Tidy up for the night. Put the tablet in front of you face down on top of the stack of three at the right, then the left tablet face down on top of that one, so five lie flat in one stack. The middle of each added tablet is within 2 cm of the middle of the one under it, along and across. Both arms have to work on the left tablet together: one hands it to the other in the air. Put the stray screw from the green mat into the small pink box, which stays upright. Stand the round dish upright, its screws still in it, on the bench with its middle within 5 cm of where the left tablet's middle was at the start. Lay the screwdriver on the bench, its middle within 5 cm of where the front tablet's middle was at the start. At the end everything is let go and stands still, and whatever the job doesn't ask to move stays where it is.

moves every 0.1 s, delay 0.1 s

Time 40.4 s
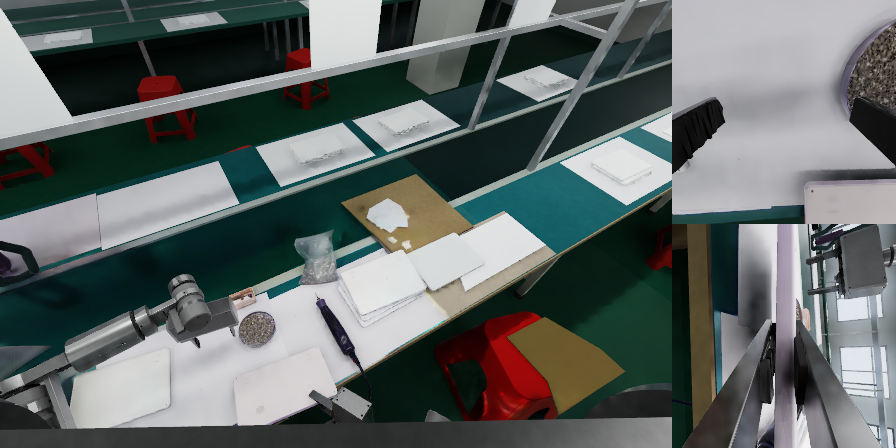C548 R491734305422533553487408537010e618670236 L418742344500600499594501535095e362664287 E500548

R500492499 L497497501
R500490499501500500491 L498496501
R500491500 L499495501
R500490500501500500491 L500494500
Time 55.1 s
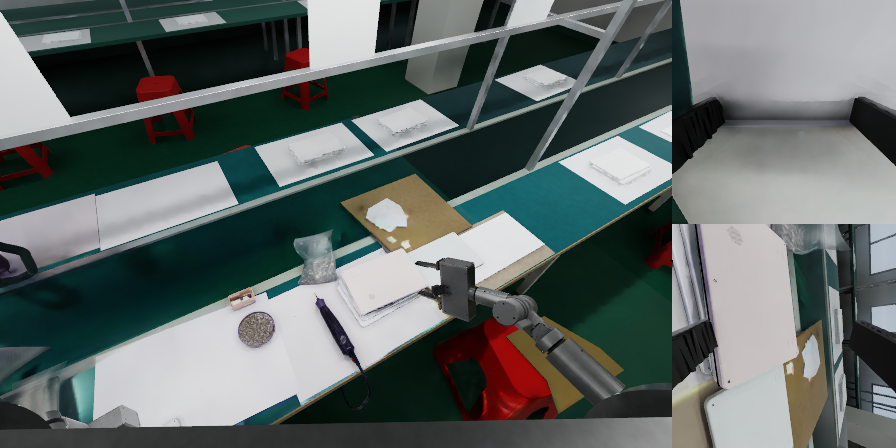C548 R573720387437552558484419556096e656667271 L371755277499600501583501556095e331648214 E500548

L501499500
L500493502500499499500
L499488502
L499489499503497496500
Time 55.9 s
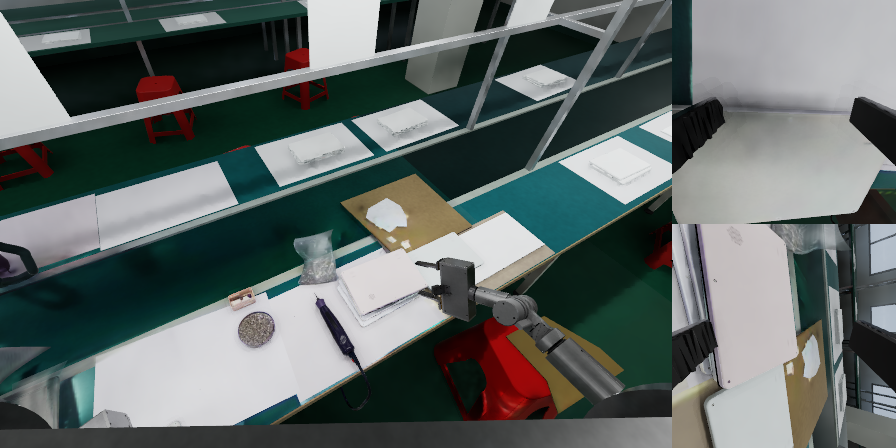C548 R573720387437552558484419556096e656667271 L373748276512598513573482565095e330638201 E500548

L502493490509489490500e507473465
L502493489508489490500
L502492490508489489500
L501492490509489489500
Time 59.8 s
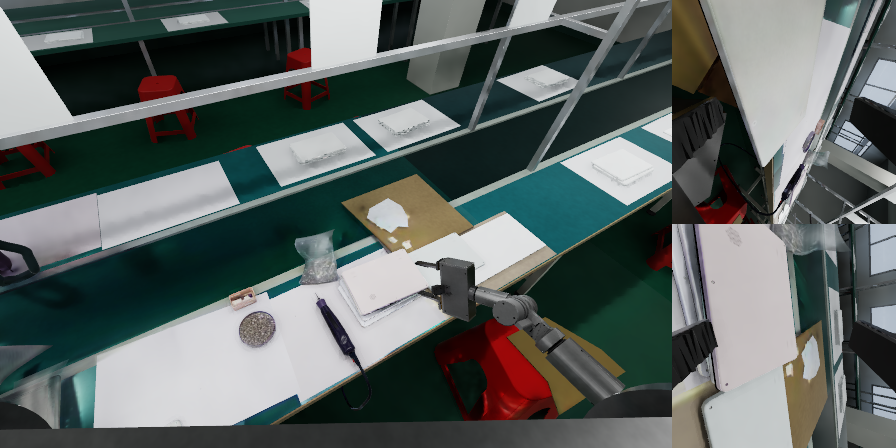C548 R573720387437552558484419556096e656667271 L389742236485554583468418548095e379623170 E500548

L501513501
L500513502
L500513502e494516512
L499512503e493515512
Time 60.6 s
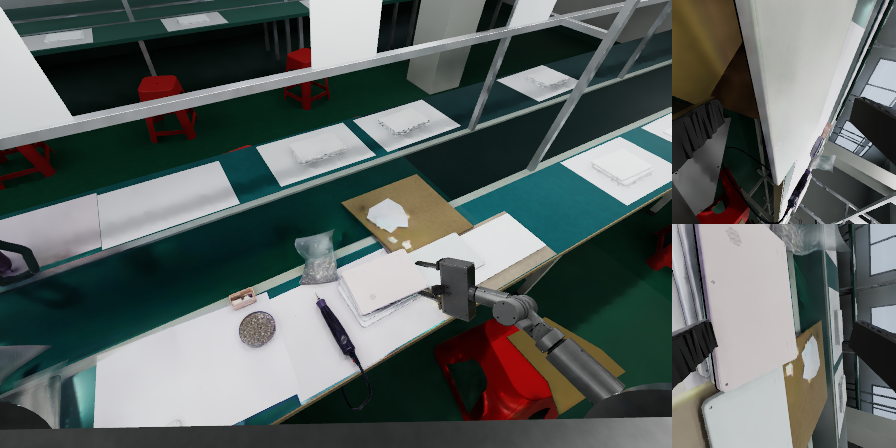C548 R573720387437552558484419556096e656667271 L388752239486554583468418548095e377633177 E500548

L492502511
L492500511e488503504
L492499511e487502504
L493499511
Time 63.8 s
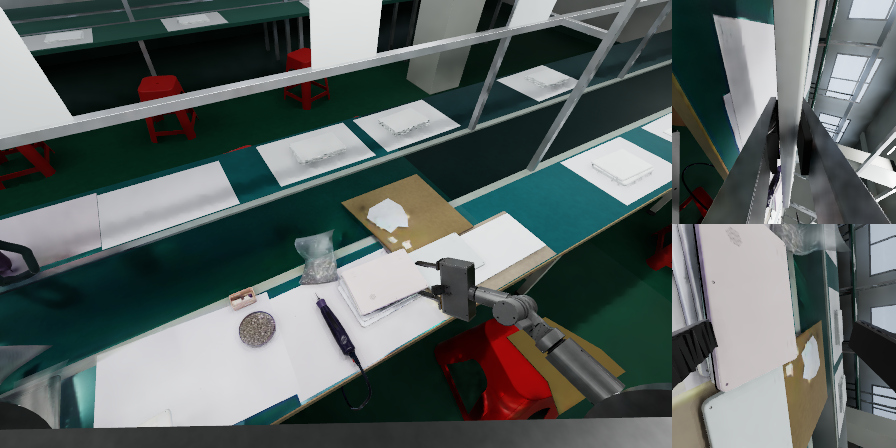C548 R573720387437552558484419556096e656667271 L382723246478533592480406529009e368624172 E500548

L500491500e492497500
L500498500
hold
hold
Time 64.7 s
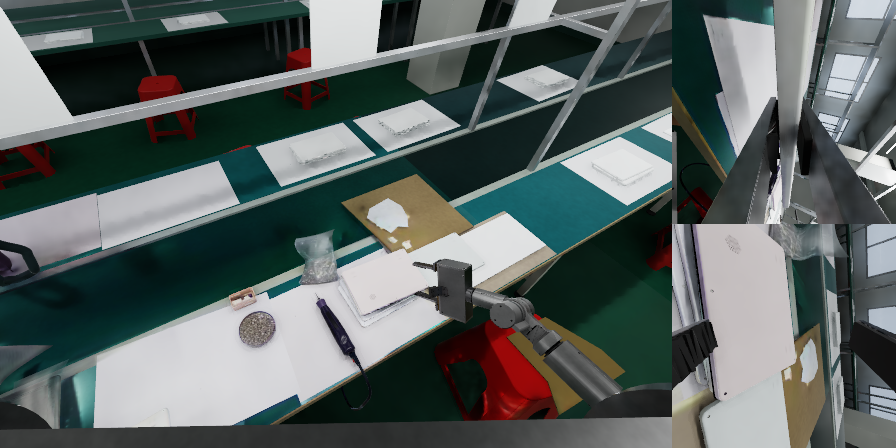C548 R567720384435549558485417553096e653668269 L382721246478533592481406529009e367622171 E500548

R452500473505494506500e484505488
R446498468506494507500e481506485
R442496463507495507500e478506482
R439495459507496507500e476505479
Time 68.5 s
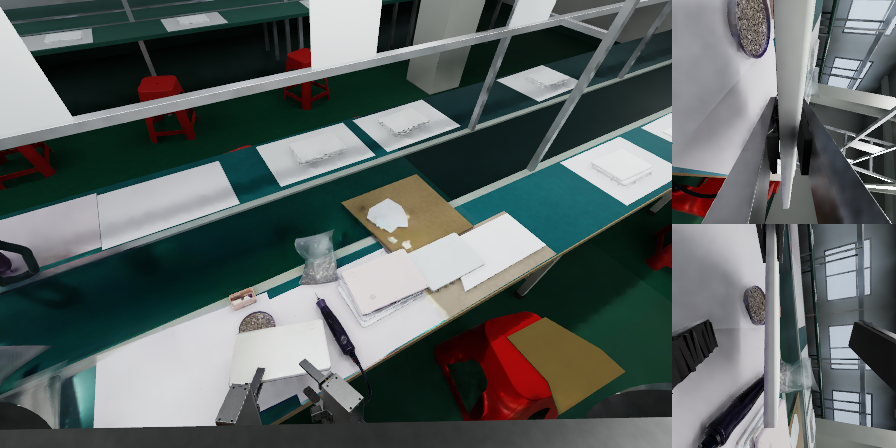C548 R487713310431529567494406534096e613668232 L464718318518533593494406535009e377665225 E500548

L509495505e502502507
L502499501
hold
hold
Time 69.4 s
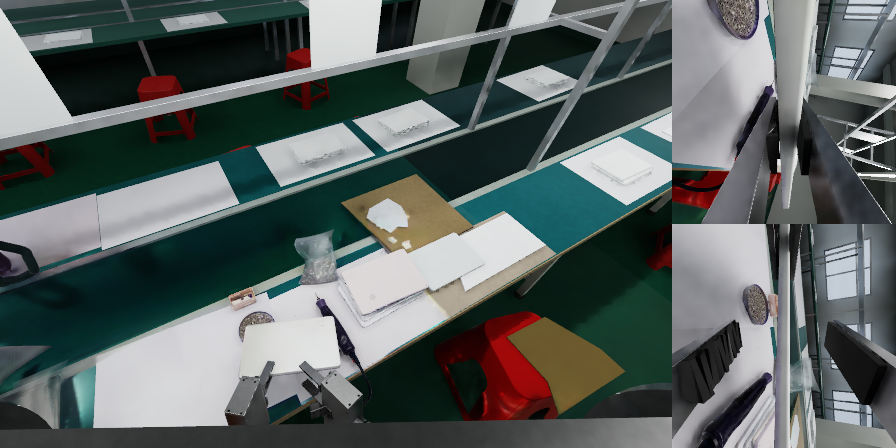C548 R486714313432529567494406534042e612669234 L467716319520532593495406534009e378667228 E500548

R499503511500500500487 L500499500
R499503511
R499503511
R499503511 L500499501499499500491
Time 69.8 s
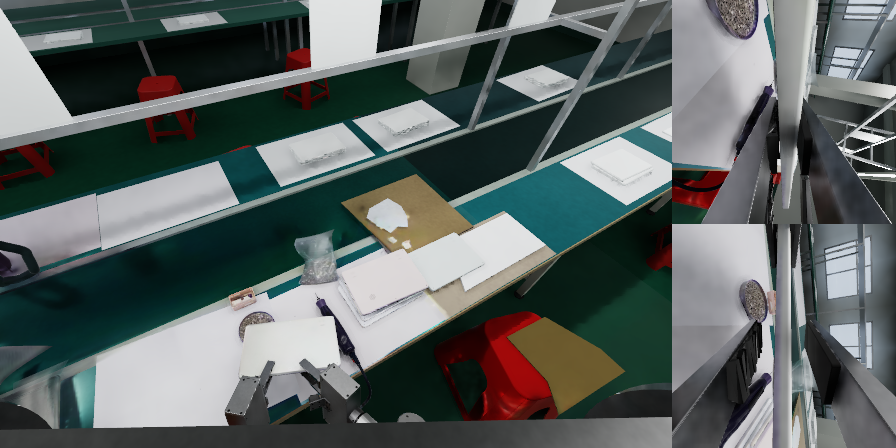C548 R486715318432529567494406535030e610669237 L467716319520532593495406534009e378667228 E500548

R499503511
R498504511
R499502507500500500470
R500500502501500500470
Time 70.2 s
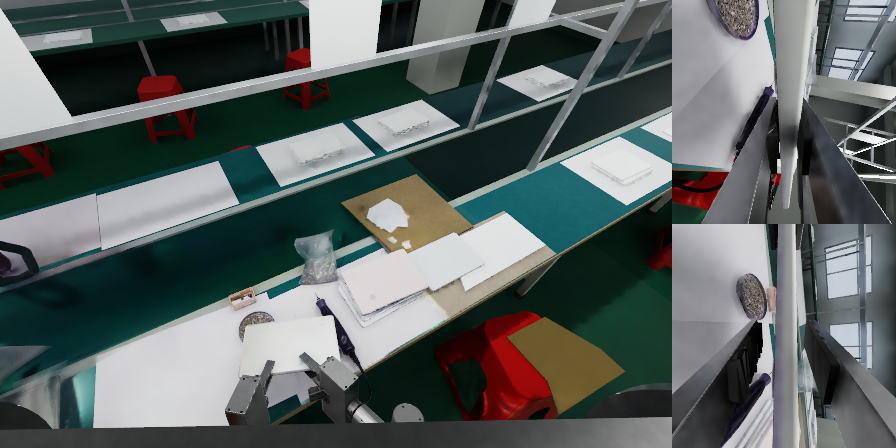C548 R485716321432529567495406535010e609670240 L467716319519533593495406534009e378666228 E500548

R500500501501500500491
R500500500500500500491
R501500500500500499491
L500500500500500499530
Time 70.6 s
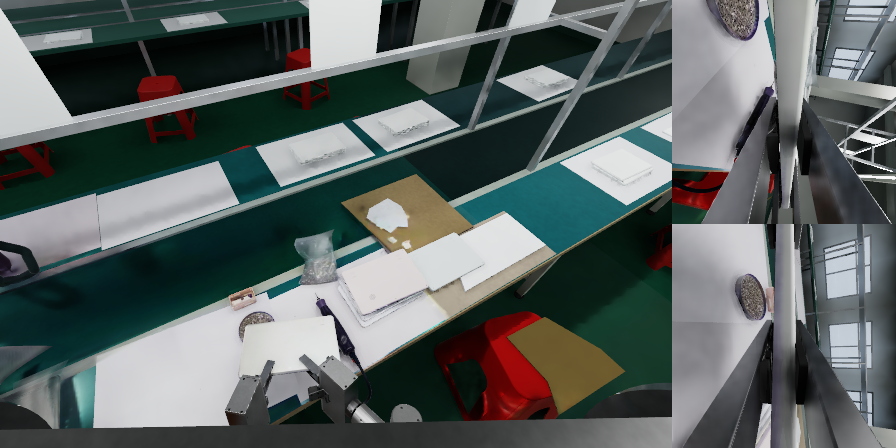C548 R485716321432529567495406534010e609670240 L467716319519533593495406534009e378666228 E500548

L500500500500500500530
L499500500500500501513
hold
hold
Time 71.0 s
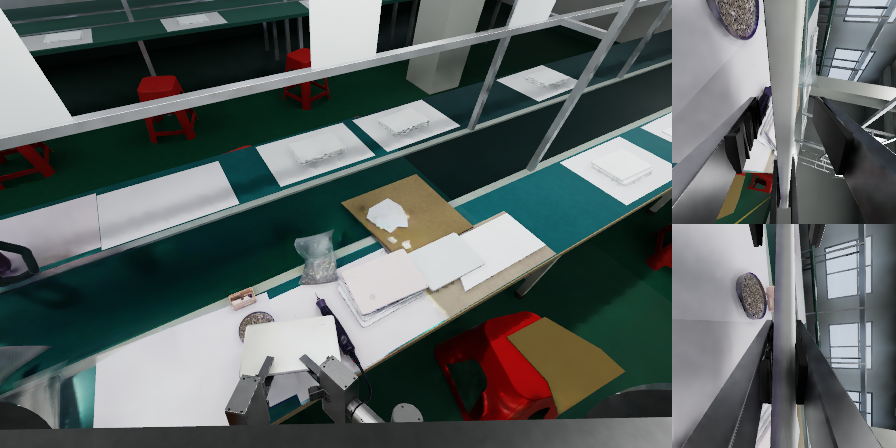C548 R485717321432529567494406534010e609670240 L467716320519533593494406534038e378666228 E500548

hold
R499499504 L501497495
R499500508 L501494491
R499500509 L502494490
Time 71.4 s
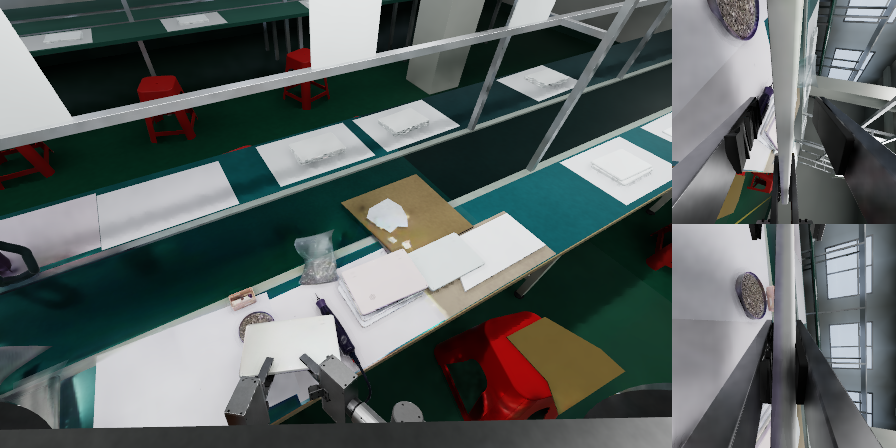C548 R485717323432529567494406534010e609670241 L467715318519533593494406534038e378666227 E500548

R499500505 L501496494
R499500504 L501497495
R499500505 L501496494
R499500506 L501495493
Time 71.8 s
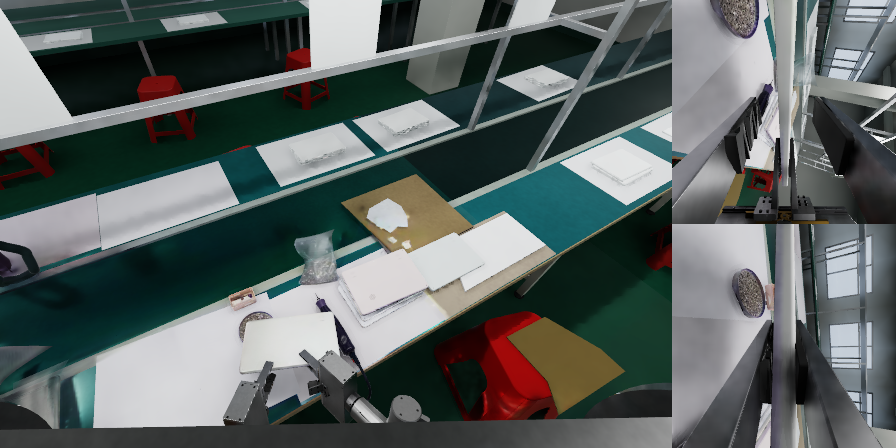C548 R485717325432529567494406534010e608670243 L467713315519533593494406534038e378665225 E500548

R499500506 L501496493
R499500505 L501497495
R500494502 L501492498
R500487500 L501487499
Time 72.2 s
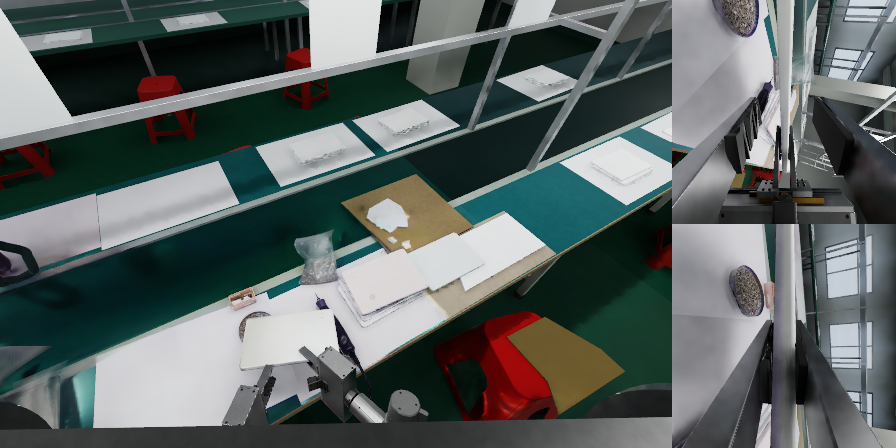C548 R484716327432529567494406534010e608670244 L468711313519533593494406534038e378665223 E500548

R500486500 L500486500
R500486501 L500486500
R500492501 L500492500
R500498500
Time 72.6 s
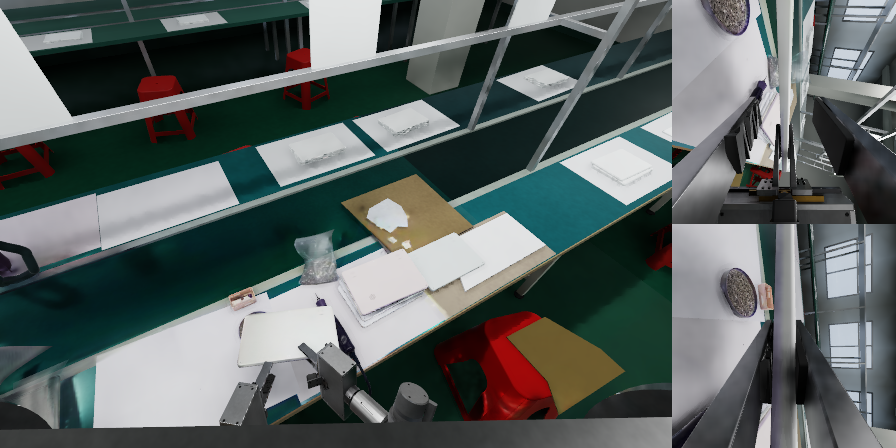C548 R484711327432529567494406534010e610671245 L468706313519533593494406534038e377664221 E500548

hold
hold
R504501505500500501491e503500502
R514506518502498502491e512503512
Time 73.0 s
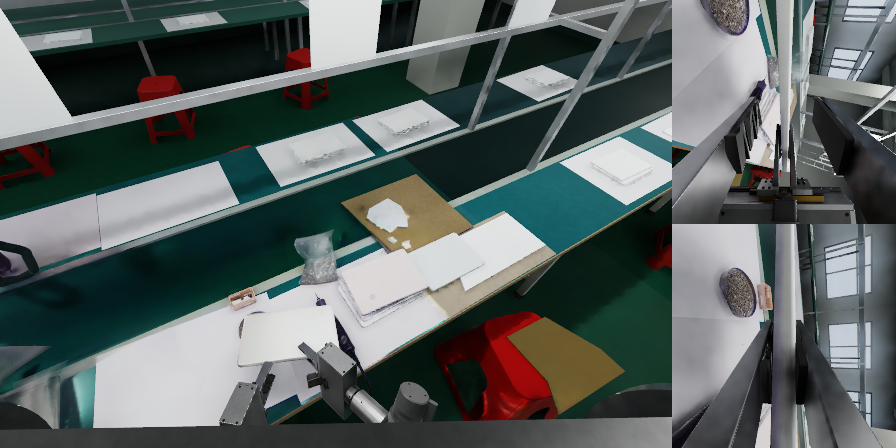C548 R485711328431528567495406534010e612671247 L468706313519533593494406534038e377664221 E500548

R528512535504496502491e525506526
R543516550505494501491e536506537
R556517561505493500491e544504544
R569516568503493500491e550499549
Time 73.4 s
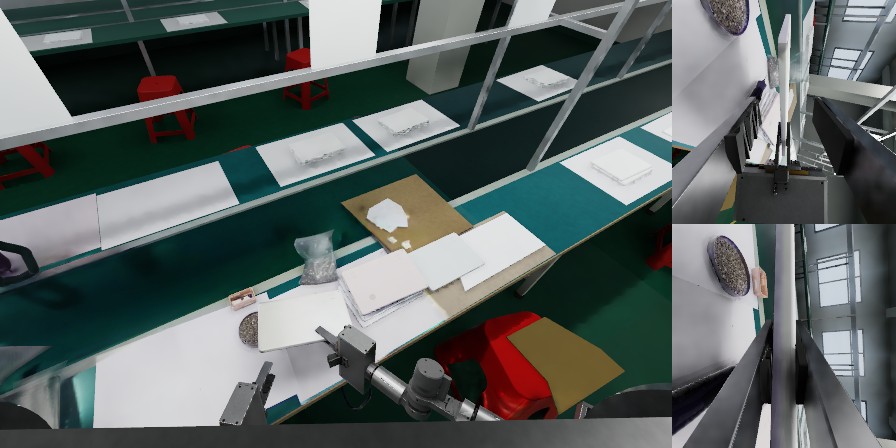C548 R501717347425522562495404528010e625672260 L468706313519533593494406534038e377664221 E500548

R579513570501492498491e554494550
R587509569500492496491e555488548
R590505564498493495491e553483544
R588500557496496495491e548480537
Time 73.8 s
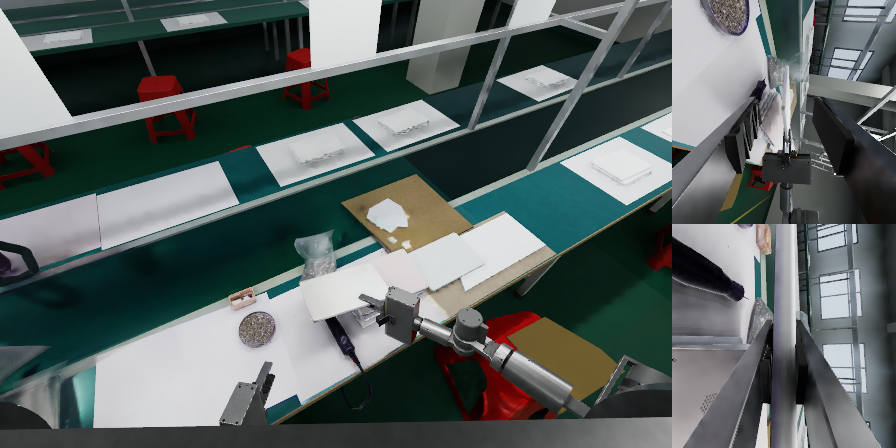C548 R535722375418526551488405528010e645669279 L468706313519533593494406534038e377664221 E500548

R579496546496497494491e541481529
R562495534496498495491e531484520
R538496520498500497491e518490512
R514498508e507496504
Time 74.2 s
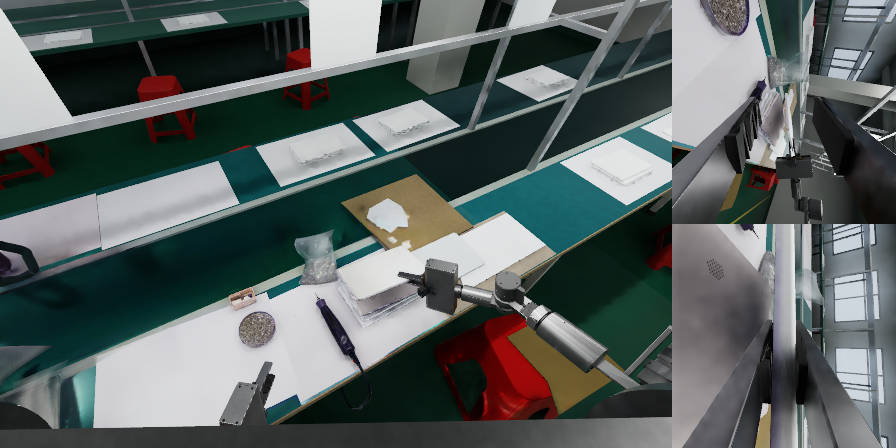C548 R561721390419534548480408533010e659663289 L468706313519533593494406534038e377664221 E500548

R502499502
hold
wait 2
R500503502497499500491
R499506504494498499491
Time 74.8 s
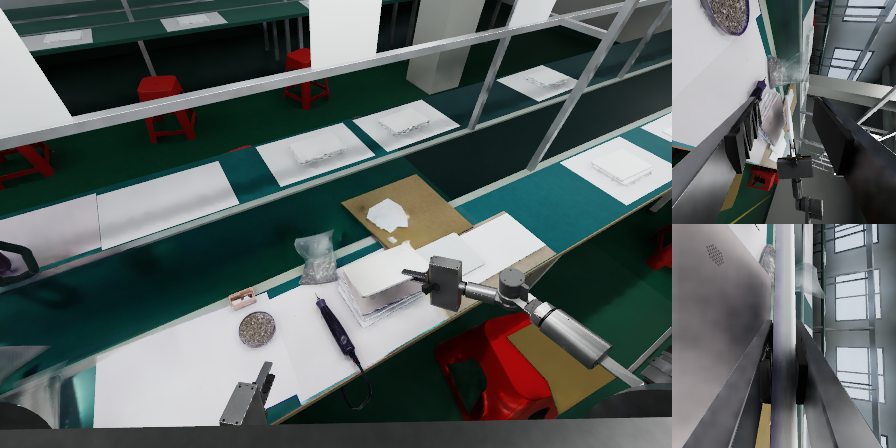C548 R561721390419535546480408534010e660662291 L468706313519533593494406534038e377664221 E500548

R499506504495499499491
R499506503497500500491
R499505501
R499502500
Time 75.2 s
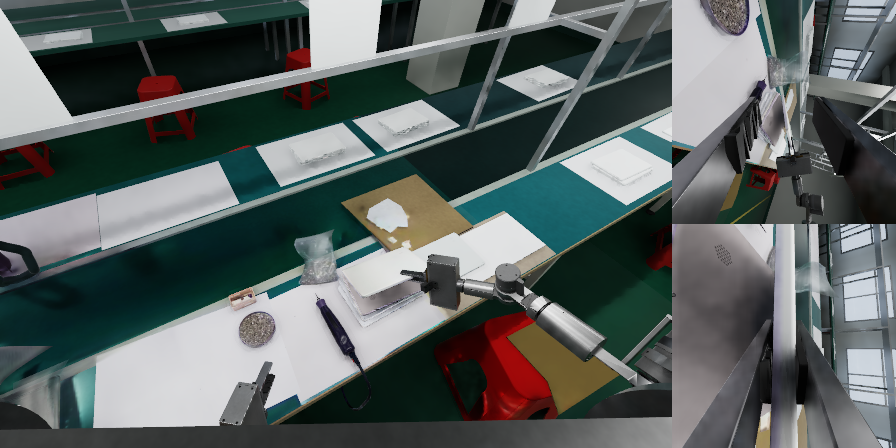C548 R561724392419538544479410539010e659661294 L468706313519533593494406534038e377664221 E500548

R499503501499500499514
R499504502497500498509
R500504502496500498518
R500504502497500499515
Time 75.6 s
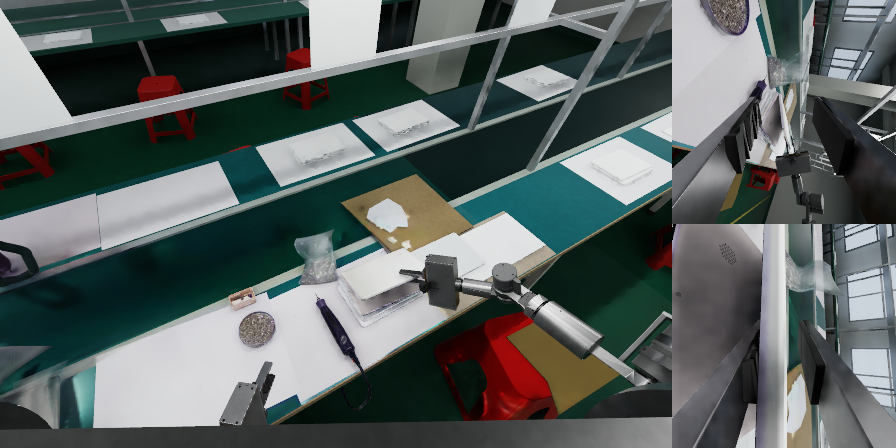C548 R560726392420542542477413543031e658661296 L468706313519533593494406534038e377664221 E500548

R500504502497500499522
R500504502496500498518
R500503502497500498522
R499503502497500499518
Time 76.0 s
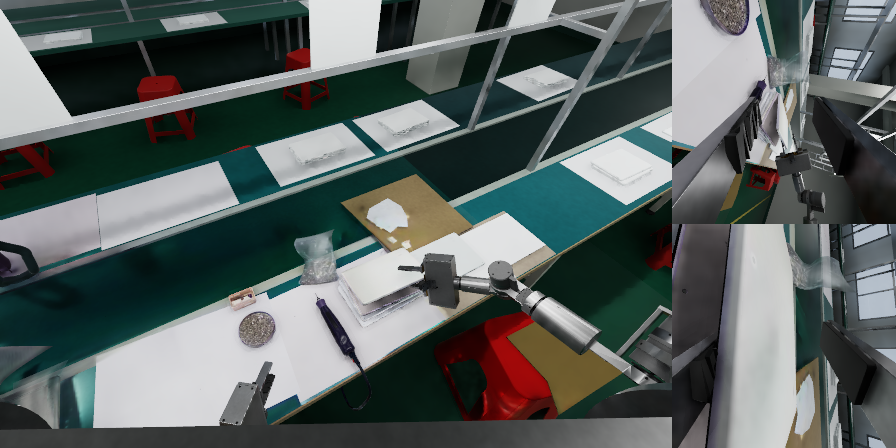C548 R561728393421546540475415547066e657660298 L468706313519533593494406534038e377664221 E500548

R500504501496500499523
R500504501497500499518
R501503498498500499511
R502502495498500499507
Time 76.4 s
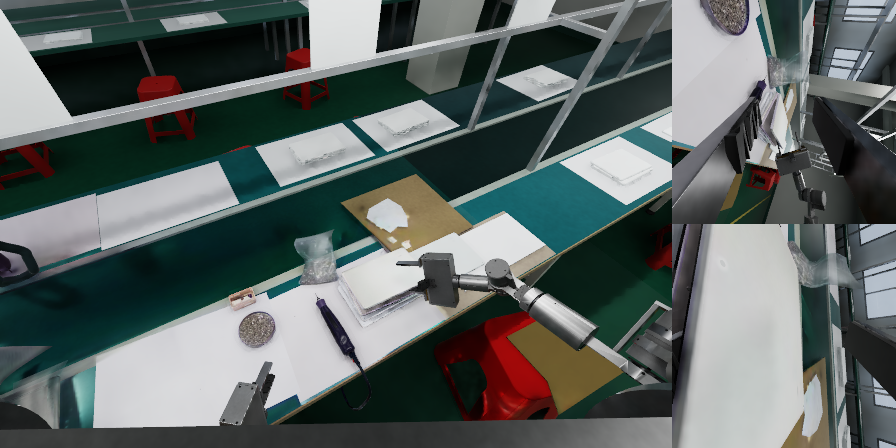C548 R561729393421549538474418551093e658659299 L468706313519533593494406534038e377664221 E500548

R504501492
R505500489
R505500488
R506500488
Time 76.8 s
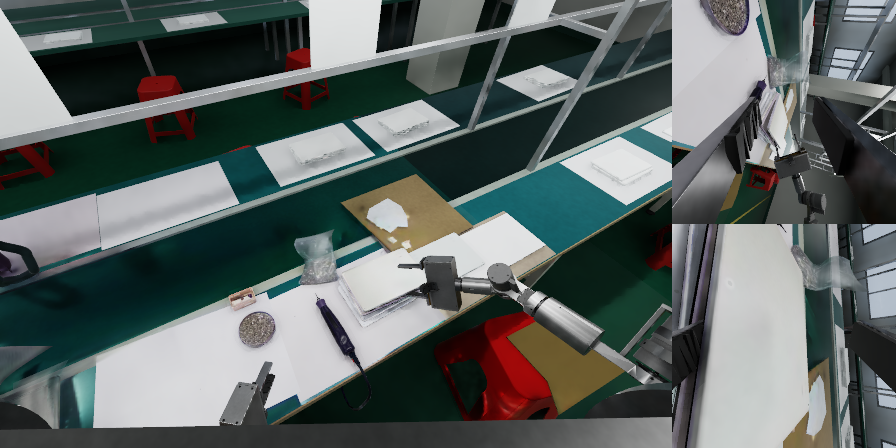C548 R562729389422549537473418551096e661659297 L468706313519533593494406534038e377664221 E500548

R506499488
R505497489
R503498494
R502495496500502500500
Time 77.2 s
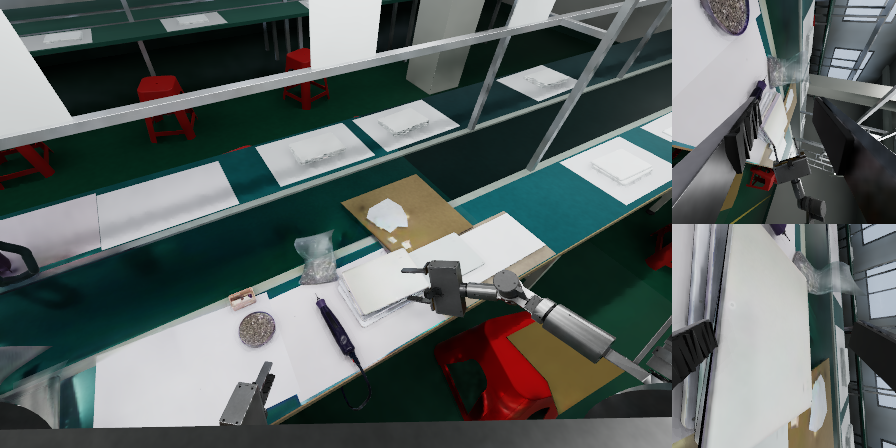C548 R564729385422549537473419551096e665659293 L468706313519533593494406534038e377664221 E500548

R502491495500503500500
R503490495500505500500
R502488498500507500500
R501488498500507500500
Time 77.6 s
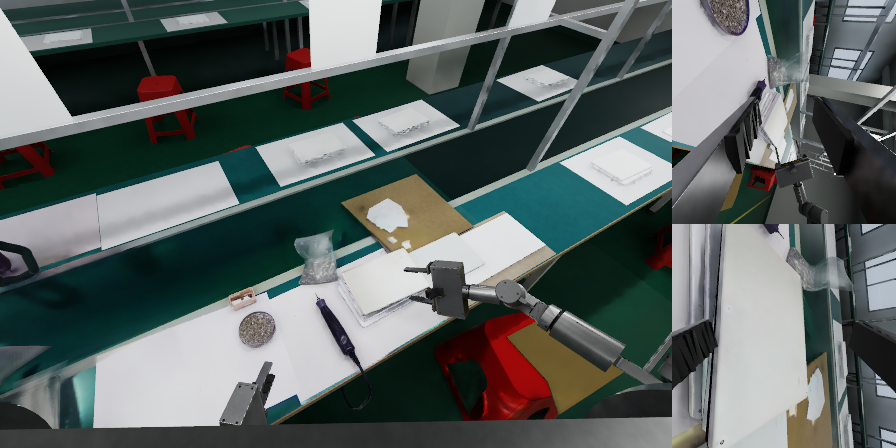C548 R565724384425549544478418553096e667659289 L468706313519533593494406534038e377664221 E500548

R501488498500507500500
R500488497500507500500
R500487498500507500500
R500493498500504500500
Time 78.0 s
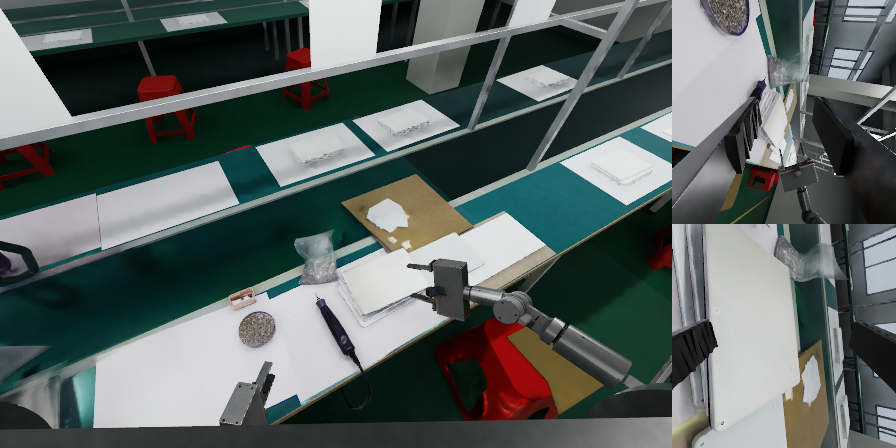C548 R566718384430549552483418555096e666661282 L468706313519533593494406534038e377664221 E500548

R500499498
hold
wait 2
L500498503502502500500e496501503
L502493513507507502500e489503511
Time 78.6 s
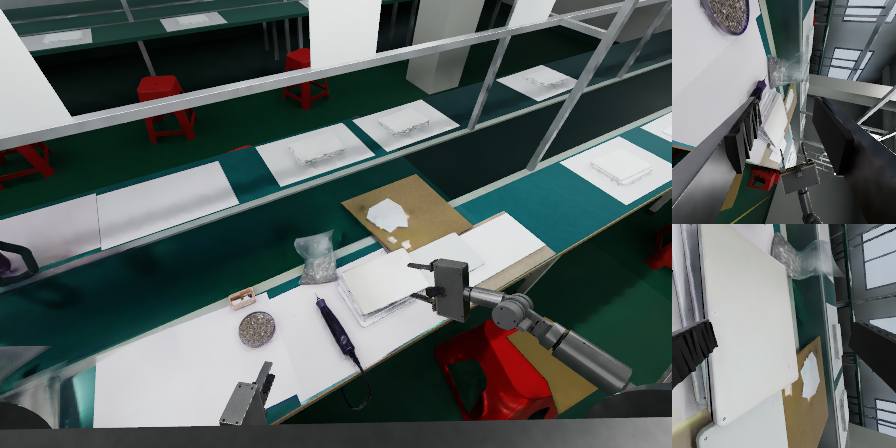C548 R565718383431549552484418555096e665662280 L468706314520532593495406533038e375665223 E500548

L505487525514513506500e480505521
L507482532519518509500e472506530
L507482534522522512500e465505537
L506484531524525516500e460502542
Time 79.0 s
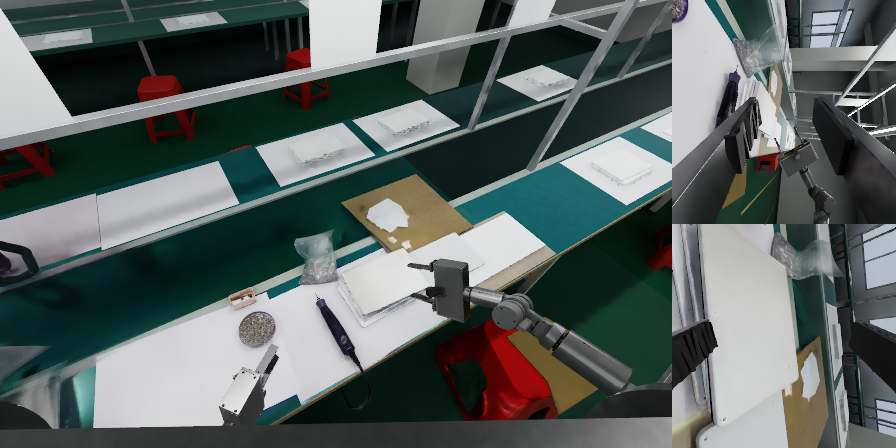C548 R565718383431549552484418555096e665662280 L472699326542511590513401506038e364666234 E500548

L503490526524526520500e458498545
L498498522524526522500e458494545
L492506519522524523500e460490542
L486512516518520523500e464488537
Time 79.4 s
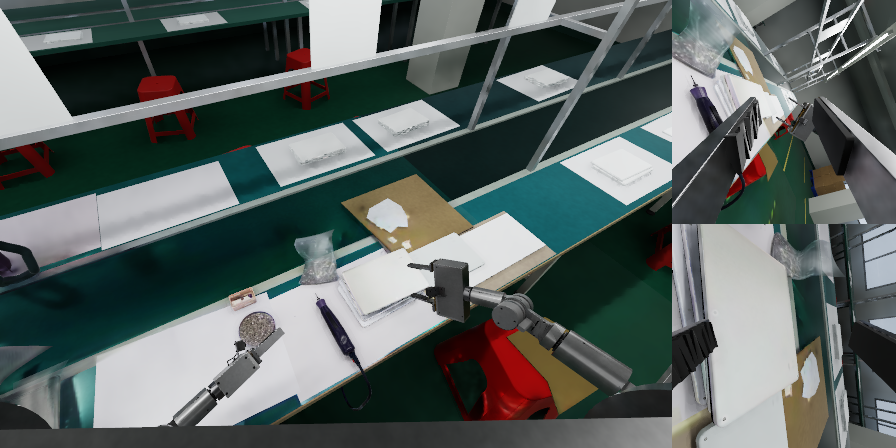C548 R565718383431549552484418556096e665662280 L472698334573503569538415463038e348665251 E500548

L483514514515516521500e470487530
L484513512511512516500e478489522
L488508509507507510500e487493513
L495503504502502504500e495497505
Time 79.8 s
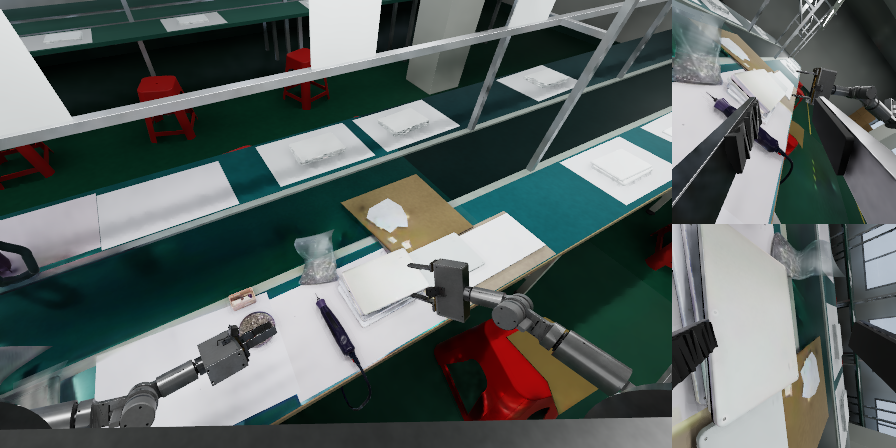C548 R565718383431549552484418556096e665662280 L466703339583512555548434442038e338661260 E500548

hold
hold
hold
hold
